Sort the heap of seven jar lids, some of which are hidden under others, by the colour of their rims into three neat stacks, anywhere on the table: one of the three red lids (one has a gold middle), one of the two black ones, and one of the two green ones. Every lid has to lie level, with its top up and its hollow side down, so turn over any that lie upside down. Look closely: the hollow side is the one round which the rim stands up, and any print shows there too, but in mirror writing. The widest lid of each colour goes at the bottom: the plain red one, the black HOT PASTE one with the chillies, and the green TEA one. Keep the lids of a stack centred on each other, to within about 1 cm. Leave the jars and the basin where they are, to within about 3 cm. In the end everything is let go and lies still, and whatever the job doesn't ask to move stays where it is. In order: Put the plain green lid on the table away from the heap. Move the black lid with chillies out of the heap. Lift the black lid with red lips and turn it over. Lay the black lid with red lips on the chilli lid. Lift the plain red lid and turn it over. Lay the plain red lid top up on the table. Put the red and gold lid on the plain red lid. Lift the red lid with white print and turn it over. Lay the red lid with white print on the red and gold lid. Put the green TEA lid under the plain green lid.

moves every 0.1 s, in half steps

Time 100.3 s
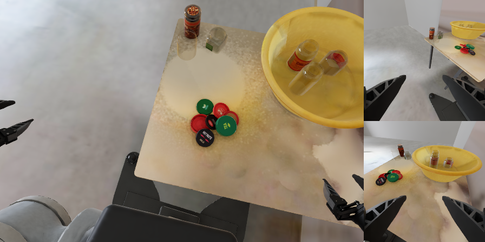C571 R605669267488558580599501514083e553646169 L384667315555557561575500433083e383614205

R489502510499492496500
R475504520498484490500
R447506540497464480500
R427508556494450472500e561474493
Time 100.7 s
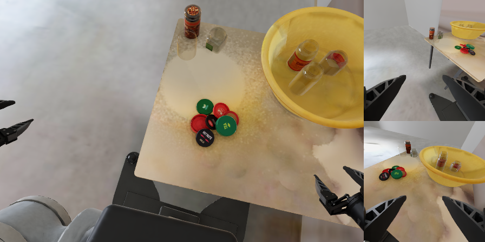C571 R599670273481561577595491531083e558645169 L384667315555557561575500433083e383614205

R412512568492442467500e584470502
R405518568492438465500
R402518571494436466500
R405516572496436465500
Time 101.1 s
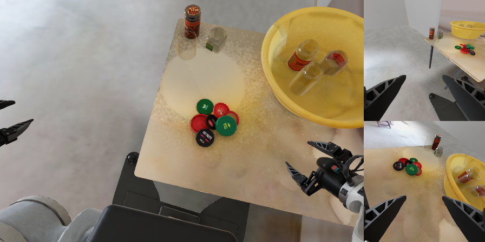C571 R581673286467572562568472568083e577640175 L384667315555557561575500433083e383614205

R405520572493436464500
R405524572493438464500
R411530572493438464500
R412534570493438464500
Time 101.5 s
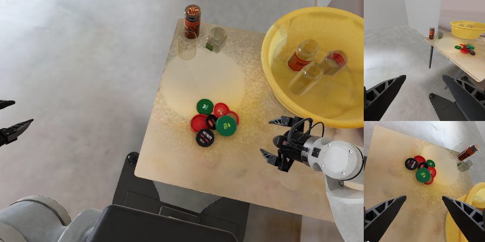C571 R562679301464584542523465591083e595635197 L384667315555557561575500433083e383614205

R418542568495436463500
R419546570495436463500
R427560562494438466500e477520642
R435572555494440466500e467512627
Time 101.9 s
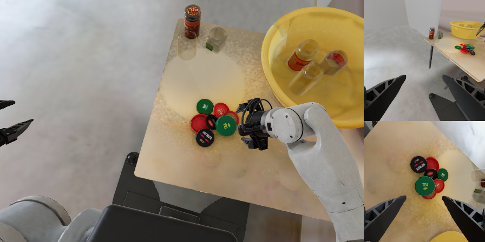C571 R547691313473593524472469591083e595638224 L384667315555557561575500433083e383614205

R463570534494454470500
R477560519497464480500
R495536508498480488500
R497516503498492494500e507484519
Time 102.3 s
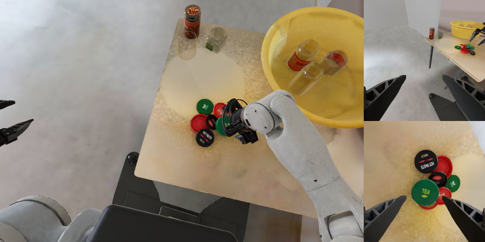C571 R543701316480597516450476583083e591639235 L384667315555557561575500433083e383614205

Re512482510
R504502501
hold
hold
R497512503
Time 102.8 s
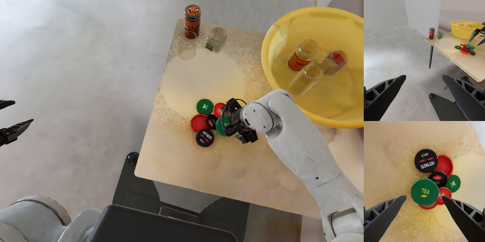C571 R543701317481597516449476583083e592638237 L384667315555557561575500433083e383614205

R492522507497500499500
R488528507
R488528508
R494528506e497494516
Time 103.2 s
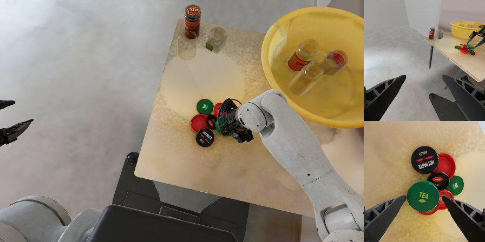C571 R541706318481597515449477583083e589639239 L384667315555557561575500433083e383614205

R495528504e501492515
R501520502
R498514501
R499508503499500498481
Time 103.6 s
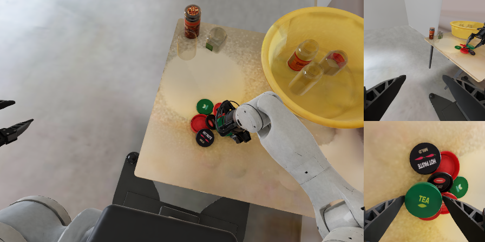C571 R540710319482597515449478583080e589638240 L384667315555557561575500433083e383614205

R498504501499500498481
R498500501500500500488
R500500500500500500489e504492505
R500500500500500500489e504492505
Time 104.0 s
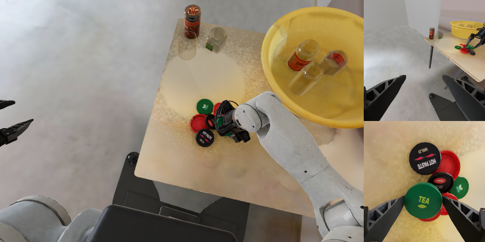C571 R540710319482597515449478583076e589638241 L384667315555557561575500433083e383614205

hold
hold
hold
R502490499
R503482497
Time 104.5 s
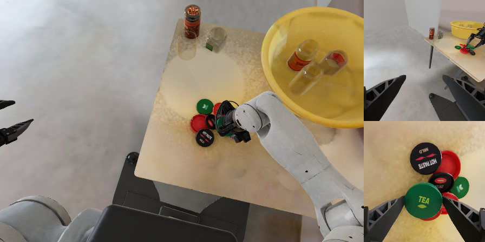C571 R540709318482597514449478583076e590637241 L384667315555557561575500433083e383614205

R507462478496500495490
R511448460493500492490
R514460431490500489490
R517482407487500488490e539466473
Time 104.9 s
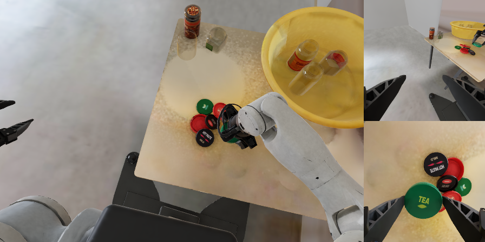C571 R544702308489599508449487585076e594634238 L384667315555557561575500433083e383614205

R512510404487498488490e534470475
R513524417487496488490
R505524449490498491490
R501522474494500496490
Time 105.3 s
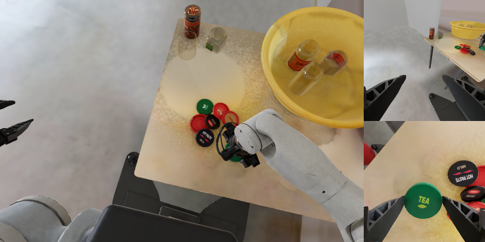C571 R546705295496600501447497585076e598631234 L384667315555557561575500433083e383614205

R499512492e503490509
R501506496e505488509
hold
hold
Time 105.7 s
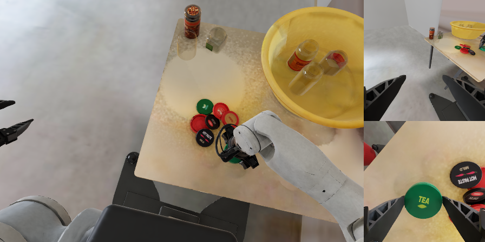C571 R546706294496600500447498585076e598630235 L384667315555557561575500433083e383614205

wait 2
R500514500
R500528500497500499490
R499534498
R497532497
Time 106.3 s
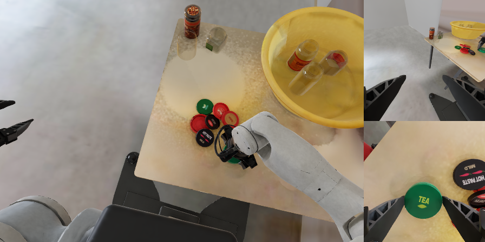C571 R546711294497600500447499585076e597631236 L384667315555557561575500433083e383614205

R499524496e502492510
R499516496e505486513
R504506501499498498514
R503502501500500500508
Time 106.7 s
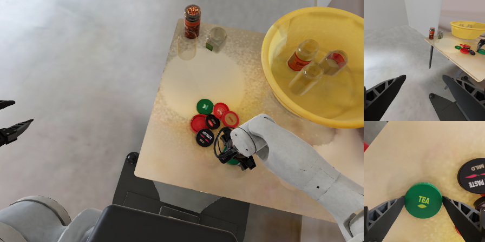C571 R546714294497600499447499585079e598629237 L384667315555557561575500433083e383614205

R500502500500500500506
hold
hold
hold
R500490500
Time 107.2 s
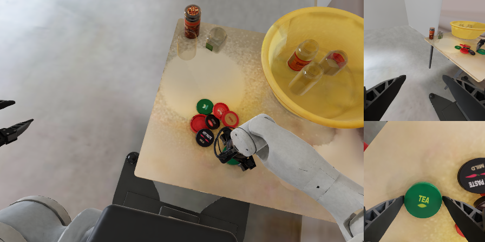C571 R546714294497600499447499585082e598629237 L384667315555557561575500433083e383614205

R500480500
R488456507508484499500
R479436514514468497500
R449442525522448496500e503476526
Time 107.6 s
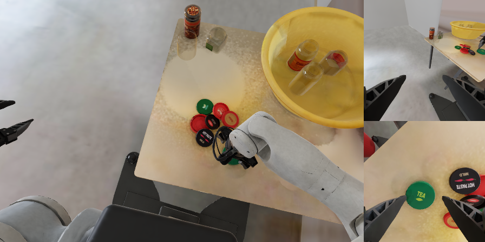C571 R543705295498600505434495575082e599627239 L384667315555557561575500433083e383614205

R426458537528438494500e490484542
R412480538528434494500
R410496541526434495500
R431512531519446495500
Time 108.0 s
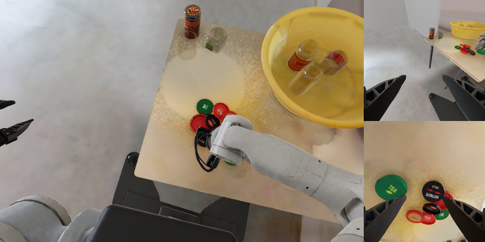C571 R526702304496597523408487536082e595626247 L384667315555557561575500433083e383614205

R452522526518458496500
R478520514509476497500
R491512503501490497500
R499502504
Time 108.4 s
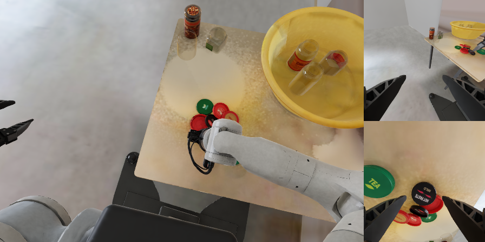C571 R522705306494596528403488521082e592628249 L384667315555557561575500433083e383614205

hold
hold
hold
R498518507501500502500
R498536513
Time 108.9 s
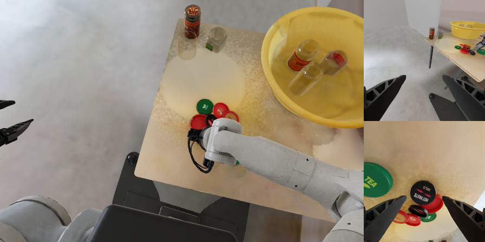C571 R521707308493595529403487521082e592628250 L384667315555557561575500433083e383614205

R499540509
R499532504
R499522503500500500492
R498516501500500500492
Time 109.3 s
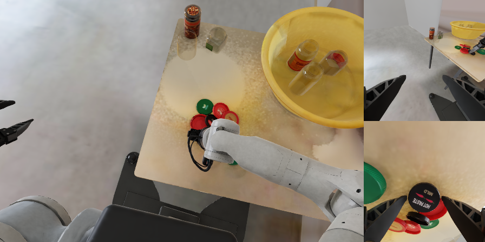C571 R522712310493595529403487521077e590630250 L384667315555557561575500433083e383614205

R497508499500500500476
R497504497498500501480
R497502497499500503489
R497502499501500502491
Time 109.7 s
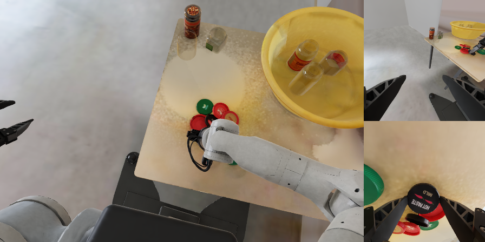C571 R521713310493595529403486521065e590630250 L384667315555557561575500433083e383614205

R501502497500500500491
R501502496500500500491
R501502496
hold
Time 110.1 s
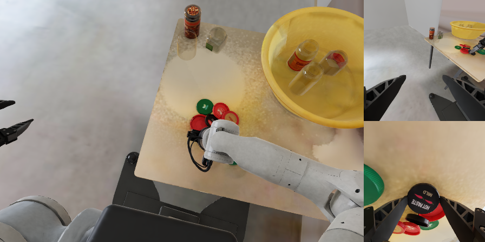C571 R521713310493595529403486521065e590630250 L384667315555557561575500433083e383614205

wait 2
R501492496
R502484493
R485460493492516501490
R467442497486532503490
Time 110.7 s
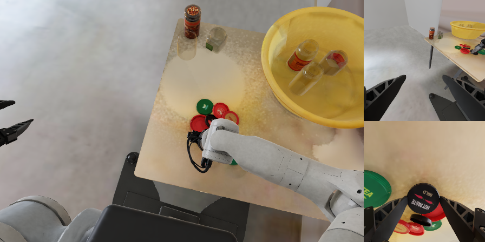C571 R521709306496597524405488530065e588631251 L384667315555557561575500433083e383614205

R427446505482546504490
R410466503476558504490
R399490502474560505490
R409508501474560503490e401510557
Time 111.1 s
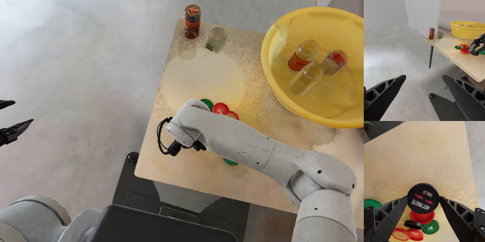C571 R503705305499600507426495567065e572635262 L384667315555557561575500433083e383614205

R436520500480546503490e432496541
R469520507489530500490
R489514506496516499490
R494504502
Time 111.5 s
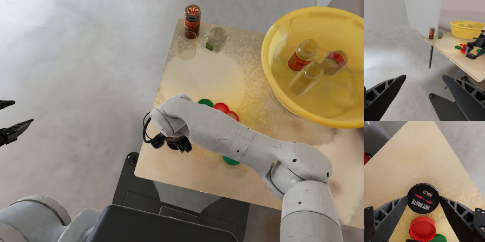C571 R496708305499600499439501579065e563636266 L384667315555557561575500433083e383614205

R499498504e504478516
R498498505e504478516
R504496511
R502498506
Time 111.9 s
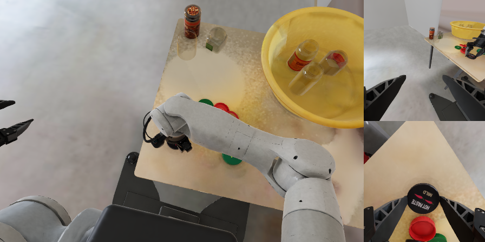C571 R496708305499600499440500580065e564634268 L384667315555557561575500433083e383614205

hold
hold
hold
hold
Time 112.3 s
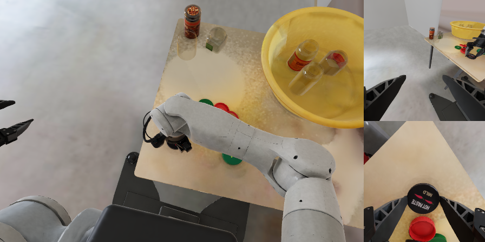C571 R496708305499600499440500580065e564633268 L384667315555557561575500433083e383614205

hold
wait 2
R500512500501500496490
R497526499502500493490
R497532499
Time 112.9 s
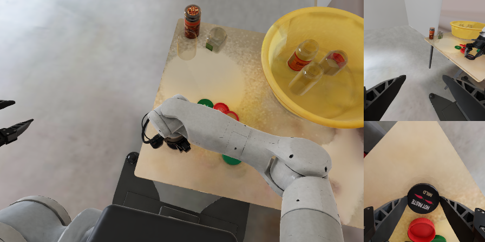C571 R496711306502600500440501580065e562633269 L384667315555557561575500433083e383614205

R501532497e493488511
R501524497e497480516
R506514504
R501506504499500498518
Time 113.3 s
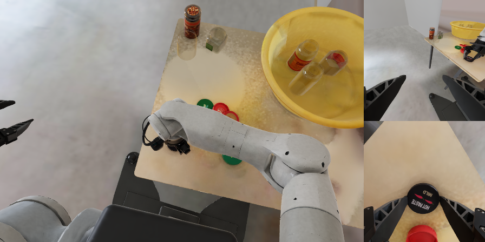C571 R496715305502600500440501580067e561631270 L384667315555557561575500433083e383614205

R500504500498500501518
R499502498500500500513e499486509
Re501486508
R503498503
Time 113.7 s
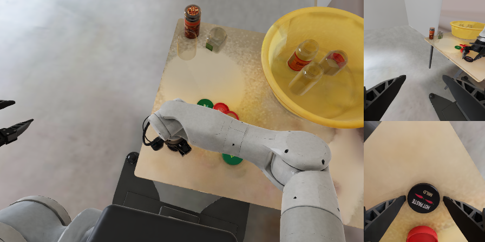C571 R496715305502600500440501580082e561630271 L384667315555557561575500433083e383614205

hold
hold
hold
hold
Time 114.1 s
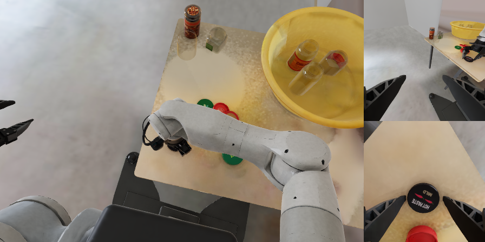C571 R496715305502600500440501580082e561630271 L384667315555557561575500433083e383614205

hold
hold
hold
R498490501
R498480501
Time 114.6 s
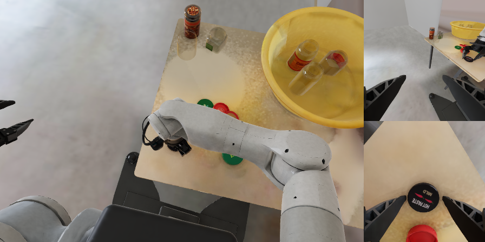C571 R496714305502600500440502580082e563629271 L384667315555557561575500433083e383614205

R519454510495500510492
R537434521492500518492
R577440549492502526495e589456483
R598456558489500534500e591460469
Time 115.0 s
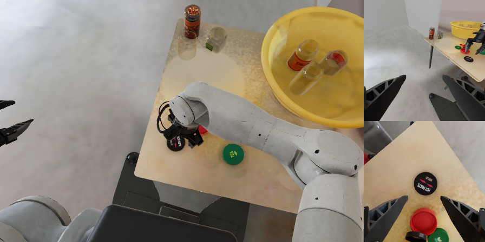C571 R505704310487599492438498579075e574624269 L384667315555557561575500433083e383614205

R625478570488504532500
R621490571488506532500
R607506561489506529500
R595516553490506525500
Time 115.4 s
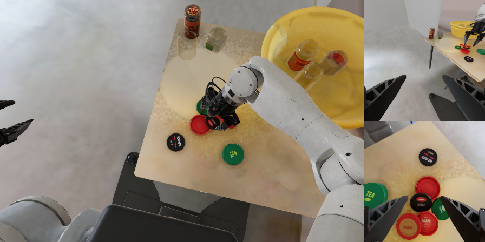C571 R527702322465592484440491579075e583621264 L384667315555557561575500433083e383614205

R557522528493504515500
R529520515496504508500
R503512501
R503504501
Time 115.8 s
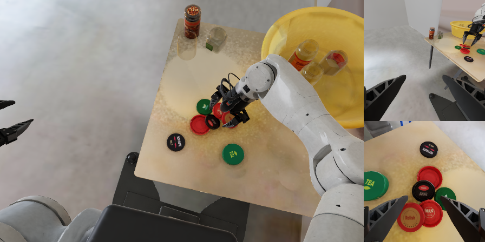C571 R533705325460590483442489581075e582622265 L384667315555557561575500433083e383614205

hold
hold
R495508498499496504500
R489514493500492506500
R488520491501490508500
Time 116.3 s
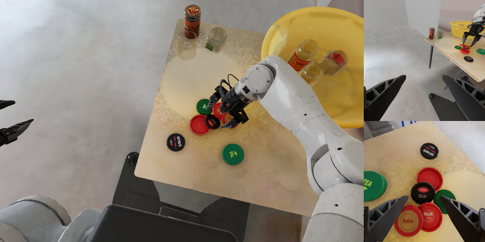C571 R531707325457588481439487578075e581623265 L384667315555557561575500433083e383614205

R488520491503488508500
R490524491501494502500
R488526491
R491522493498500501493
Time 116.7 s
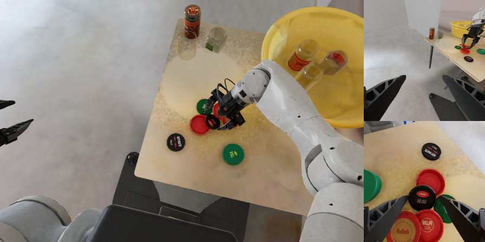C571 R528710324456588481436485576073e579625265 L384667315555557561575500433083e383614205

R496518495498500501493
R501510496500500500477
R501506496500500500481e503492503
R503504497499500498489e503492503
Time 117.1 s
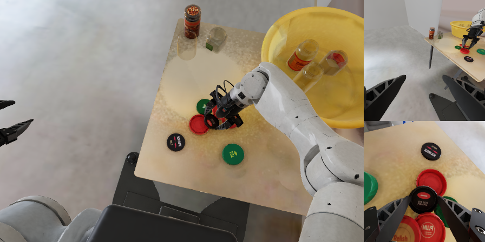C571 R528712323455587481437484576059e578625266 L384667315555557561575500433083e383614205

R506504498499500496491
R504502499499500498491
R504502499500500500491
R503502497
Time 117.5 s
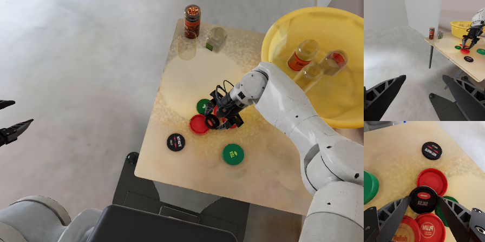C571 R528712323455587481437485576059e578625266 L384667315555557561575500433083e383614205

hold
hold
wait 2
R499500496 L518502504499504496495
R495496493 L537504508495506493495
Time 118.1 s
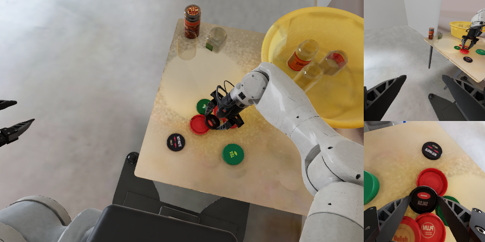C571 R528712323455587481437485576059e579625265 L386667315557557560574498432080e382614206

R488482485 L577508513491514486500
R483470483 L607510515487520481500
R481444488498504511490 L629510511485524476500
R483424493497512522490 L636510506484526474500
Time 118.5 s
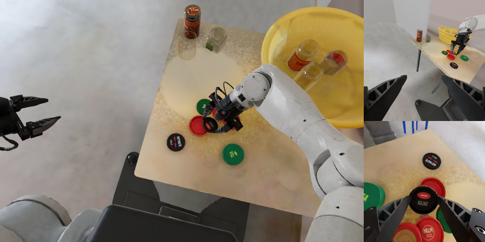C571 R525705318451585480440484578059e584624262 L408669318572552546562481424078e379615214

R490418502495524540490 L639510503484526474500
R489418498490532555490 L639508501485526476500
R491426493487536560490 L638508499483526476500
R487428488487536560490 L637506497483526476500
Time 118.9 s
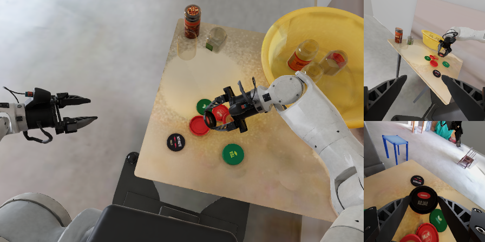C571 R523689317419558489468473591059e592625252 L437671318587542525542462418078e377616228

R478432480487536560490 L636506494483524476500
R474436475487536560490 L634508494485524476500
R465444474487534558490 L631508493485526476500
R458450477487532558490 L632504495485526476500
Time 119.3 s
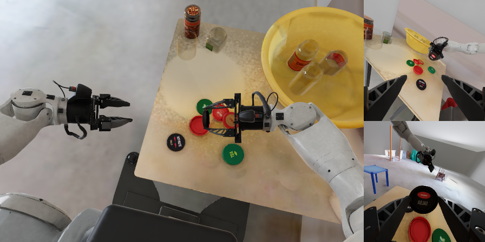C571 R517677313402519509505476597059e597629238 L465673316596527504519446418078e379621245

R458464483489526546490e492540450 L638500495484524474500
R465478491491520533490e486538462 L638500495484524474500
R480482503497512520490 L631500491485524476500
R491490503501504508490 L624500491486522478500
